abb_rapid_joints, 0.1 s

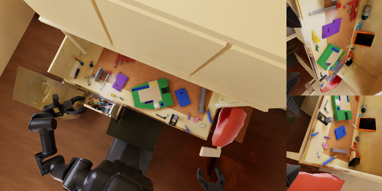R joints 35 -24 -79 -151 -28 71 70, 260 -443 220, 76 31 -57, 36 -93 -2, 94. L joints 28 39 54 -112 39 55 -76, 323 431 133, 58 -74 -34, -55 -67 50, 90. Camera 413 46 1126, 11 4 -99, 38 -93 0
T_ROB_R: MoveAbsJ [35.4,-24.4,-78.5,-151.4,-27.8,71.2,70.5], vmax, fine, tool0;
T_ROB_R: g_MoveTo 94.4;
T_ROB_L: MoveAbsJ [28.4,39.0,53.6,-112.0,39.4,55.2,-75.6], vmax, fine, tool0;
T_ROB_L: g_MoveTo 89.7;

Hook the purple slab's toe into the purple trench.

T_ROB_L: MoveAbsJ [26.6,40.9,51.3,-112.6,39.8,58.0,-73.1], vmax, fine, tool0;
T_ROB_L: g_MoveTo 89.9;
